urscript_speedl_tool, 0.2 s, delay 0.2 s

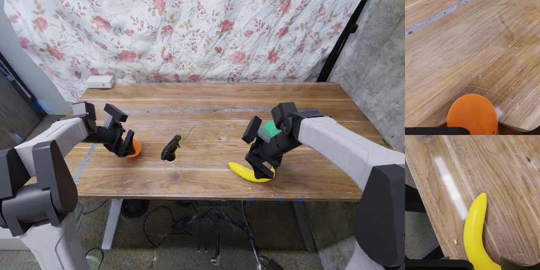R 192 555 365, -44 88 20, 44 2 90, 73. L -300 581 480, 46 71 54, 76 0 -65, 72. Camera 632, -1 73 68, 100 1 0

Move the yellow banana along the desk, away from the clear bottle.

speedl(in_tool([0.001, -0.004, 0.026, 0.00, 0.00, 0.00]), a=5) # right
rq_move(4) # right
speedl(in_tool([0.001, 0.002, 0.002, -0.01, -0.01, 0.00]), a=5) # left
rq_move(102) # left
